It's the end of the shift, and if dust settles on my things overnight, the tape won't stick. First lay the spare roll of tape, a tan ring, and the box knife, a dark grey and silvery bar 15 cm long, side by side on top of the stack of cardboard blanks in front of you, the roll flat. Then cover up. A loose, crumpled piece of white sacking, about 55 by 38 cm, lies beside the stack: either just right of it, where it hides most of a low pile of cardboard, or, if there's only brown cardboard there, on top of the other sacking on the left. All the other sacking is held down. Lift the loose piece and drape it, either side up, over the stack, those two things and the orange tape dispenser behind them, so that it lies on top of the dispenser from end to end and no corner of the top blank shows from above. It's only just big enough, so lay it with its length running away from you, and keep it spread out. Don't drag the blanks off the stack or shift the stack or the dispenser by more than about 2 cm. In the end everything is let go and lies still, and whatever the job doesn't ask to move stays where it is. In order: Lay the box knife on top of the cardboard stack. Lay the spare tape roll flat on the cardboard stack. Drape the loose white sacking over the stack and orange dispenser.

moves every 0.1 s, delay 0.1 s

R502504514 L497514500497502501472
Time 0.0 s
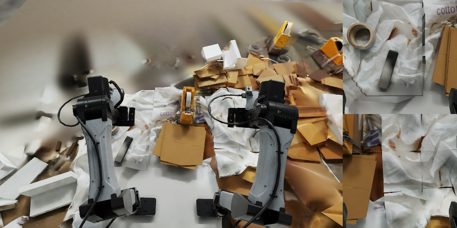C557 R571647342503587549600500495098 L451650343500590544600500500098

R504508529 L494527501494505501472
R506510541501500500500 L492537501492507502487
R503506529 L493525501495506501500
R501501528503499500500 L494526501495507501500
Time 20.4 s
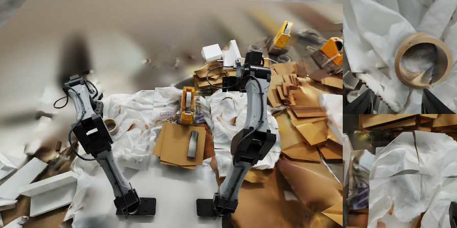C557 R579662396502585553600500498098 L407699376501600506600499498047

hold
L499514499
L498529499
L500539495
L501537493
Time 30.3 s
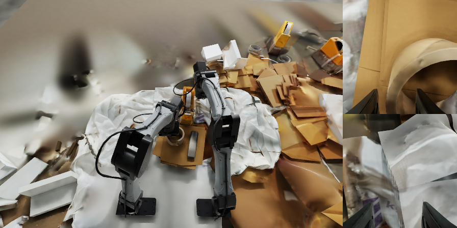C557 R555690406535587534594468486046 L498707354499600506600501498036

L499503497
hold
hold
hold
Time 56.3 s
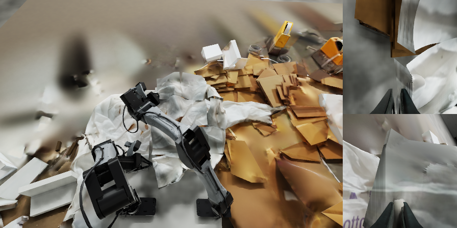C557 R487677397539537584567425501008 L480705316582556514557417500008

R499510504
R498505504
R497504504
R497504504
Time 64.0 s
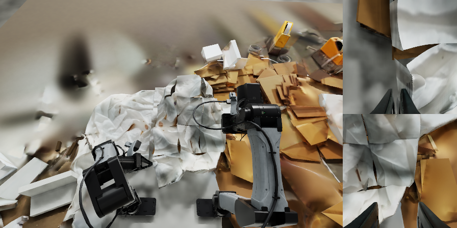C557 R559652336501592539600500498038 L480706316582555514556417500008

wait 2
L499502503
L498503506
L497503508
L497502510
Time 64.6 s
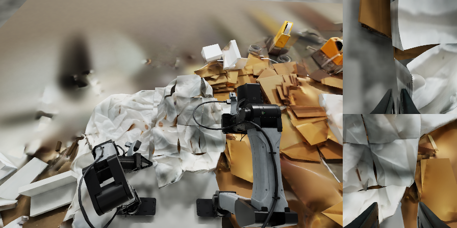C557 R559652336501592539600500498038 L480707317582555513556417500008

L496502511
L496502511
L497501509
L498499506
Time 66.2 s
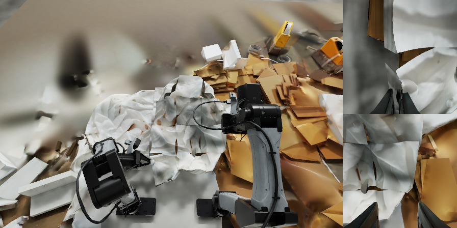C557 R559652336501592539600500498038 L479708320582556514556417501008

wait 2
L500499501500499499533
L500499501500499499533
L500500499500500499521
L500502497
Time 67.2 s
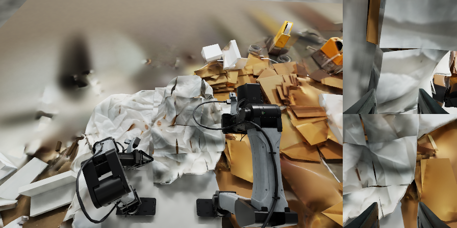C557 R559652336501592539600500498038 L479707321583554515555416500040

L488497497
L477492496
L466488501502501503500
L464486503505503504500
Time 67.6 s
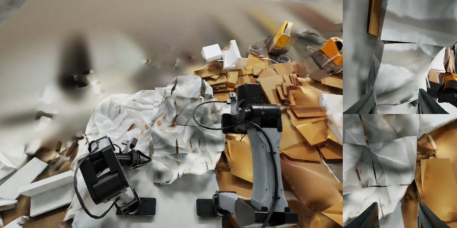C557 R559652336501592539600500498038 L474704320584552514552415505040

L464479505506503511500
L464472506506503518500
L465463509505502523500
L466457510503501525500
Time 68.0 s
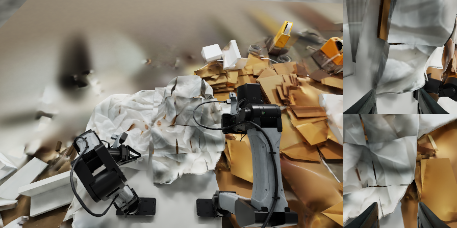C557 R559652336501592539600500498038 L463694323578561516562422499040

L467455510501498525500
L467455510499497525500
L478471504498497518500
L488488500498497511500
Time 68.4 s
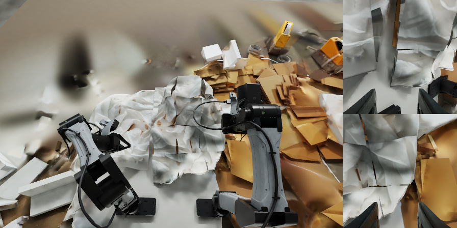C557 R559652336501592539600500498038 L452679329561577519579439496040

L497499495496498505500
L499498496498498503500
L499497497
L500497498
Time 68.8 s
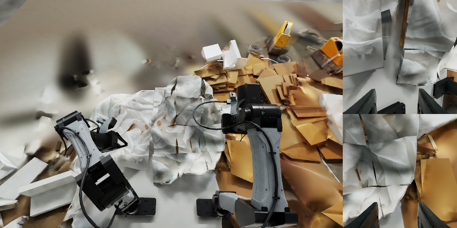C557 R559652336501592539600500498038 L451679328558579518581441499040

L500497498
L500498499
hold
hold
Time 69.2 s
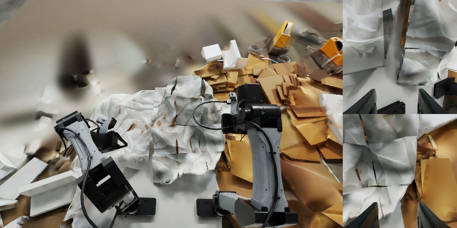C557 R559652336501592539600500498038 L451679327557580518581442500040

hold
hold
hold
hold
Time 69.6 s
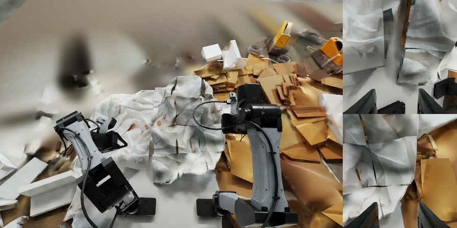C557 R559652336501592539600500498038 L451679327557580518582442500040

hold
hold
hold
hold
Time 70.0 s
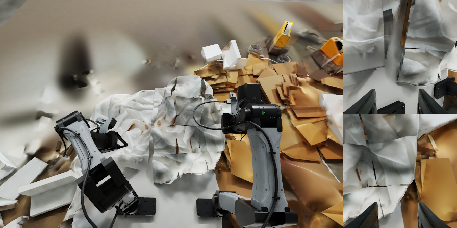C557 R559652336501592539600500498038 L451679327557580518582442500040

hold
hold
hold
hold
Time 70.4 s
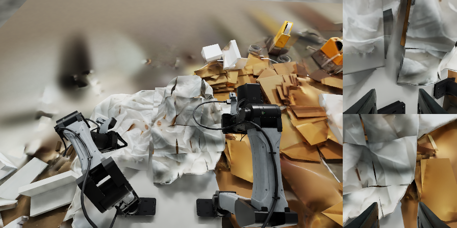C557 R559652336501592539600500498038 L451679327557580518582442500040

done
